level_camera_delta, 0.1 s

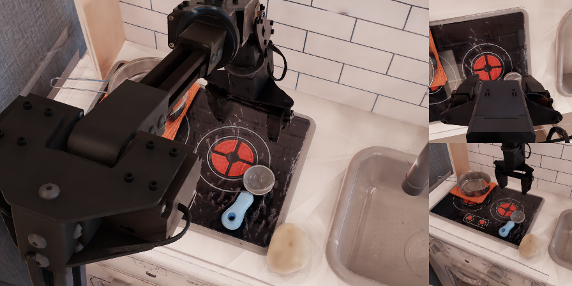R 39 519 362, 12 99 0, 87 -11 -48, 56. Camera 606, 0 84 54, 100 0 0

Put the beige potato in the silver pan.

R502501494500498501500
